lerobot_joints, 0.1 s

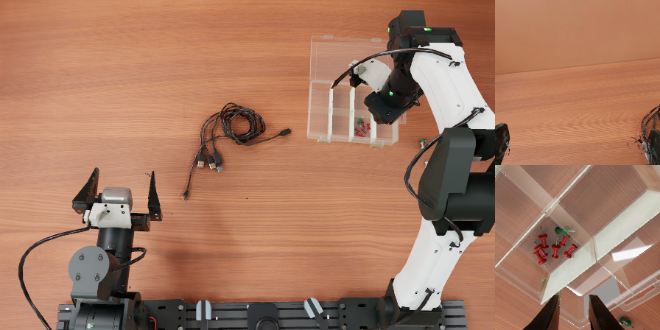R joints -1 121 98 -68 0 -40, 397 -259 72, -4 0 -100, 63 -78 -2, 21. L joints -3 0 0 -5 0 7, 244 240 173, 100 -3 -9, -4 -99 -13, 93. Camera 43 19 881, 30 1 -96, -1 -100 -1
{"right_j1.pos": -1.0, "right_j2.pos": 121.3, "right_j3.pos": 97.8, "right_j4.pos": -68.4, "right_j5.pos": 0.1, "right_j6.pos": -40.4, "right_grip.pos": 22, "left_j1.pos": -3.2, "left_j2.pos": 0.1, "left_j3.pos": 0.4, "left_j4.pos": -5.1, "left_j5.pos": -0.4, "left_j6.pos": 7.4, "left_grip.pos": 100}

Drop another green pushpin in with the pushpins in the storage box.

{"right_j1.pos": -7.0, "right_j2.pos": 118.5, "right_j3.pos": 96.1, "right_j4.pos": -68.1, "right_j5.pos": 0.2, "right_j6.pos": -50.0, "right_grip.pos": 22, "left_j1.pos": -3.2, "left_j2.pos": 0.1, "left_j3.pos": 0.4, "left_j4.pos": -5.1, "left_j5.pos": -0.4, "left_j6.pos": 7.4, "left_grip.pos": 100}
